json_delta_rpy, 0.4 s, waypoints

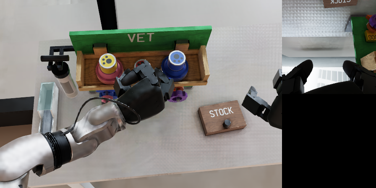R 297 -228 232, 79 -1 -61, 1 100 0, 54, tips -14 50 130, -16 114 128, -47 42 59. L 365 20 223, 95 -4 -31, -4 -100 -1, 50, tips 10 54 126, 10 112 133, 45 42 55. Camera 51 56 776, 43 -4 -90, -10 -100 0

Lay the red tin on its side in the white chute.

{"right": {"position": {"x": 0.0, "y": 0.0, "z": -0.2}, "grip": 0.63, "thumb": {"thumb_x": 0.1, "thumb_y": 0.5, "thumb_z": 0.0}, "index": {"index_x": 0.2, "index_y": -0.9, "index_z": 0.0}}, "left": {"position": {"x": 13.4, "y": 1.1, "z": -5.0}, "rotation": {"roll": -0.4, "pitch": 1.0, "yaw": 0.0}, "grip": 0.58}}
